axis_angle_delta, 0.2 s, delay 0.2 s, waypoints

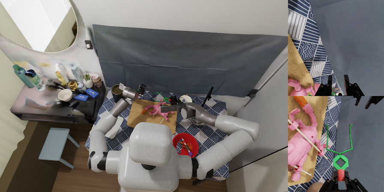R 515 -140 182, 71 35 -61, 63 9 77, 14. L 602 60 183, 70 -30 -65, 61 -21 76, 25. Camera -181 10 1243, 56 4 -83, 7 -100 0

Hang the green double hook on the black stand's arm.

right position: -1.2 -8.5 7.2; rotation: -0.85 -0.01 0.53 27.0; gripper: 0.0
left position: 0.0 0.1 -0.1; rotation: -0.55 0.53 -0.65 0.2; gripper: 2.6
